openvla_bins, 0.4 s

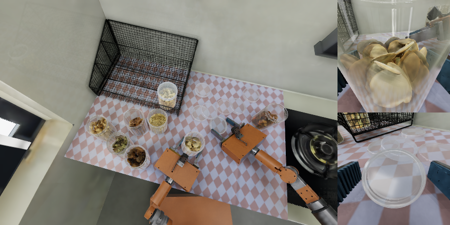R 241 63 708, -56 -52 64, 81 -52 29, 88. L 97 144 665, 56 -71 43, 82 53 -22, 82. Camera 704, 1 -39 -92

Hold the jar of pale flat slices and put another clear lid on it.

123 126 132 127 125 129 220 128 128 128 128 128 128 222
